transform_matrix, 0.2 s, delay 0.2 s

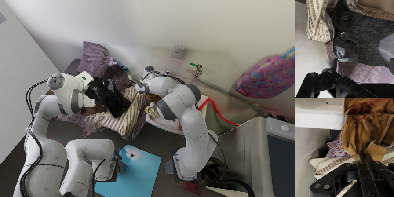R 550 -30 46, 1 -3 -100, -94 33 -2, 9. L 349 352 381, 46 -2 -89, 0 100 -2, 87. Camera -134 11 1106, 51 -2 -86, 0 -100 3
right matrix: -0.333 -0.943 0.007 0.550 -0.943 0.332 -0.032 -0.030 0.028 -0.018 -0.999 0.046; gripper: 0.009
left matrix: -0.886 0.000 0.463 0.349 -0.010 1.000 -0.021 0.352 -0.463 -0.023 -0.886 0.381; gripper: 0.087

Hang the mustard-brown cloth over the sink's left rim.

right matrix: -0.346 -0.938 -0.002 0.551 -0.938 0.346 -0.003 -0.019 0.003 0.001 -1.000 0.027; gripper: 0.000
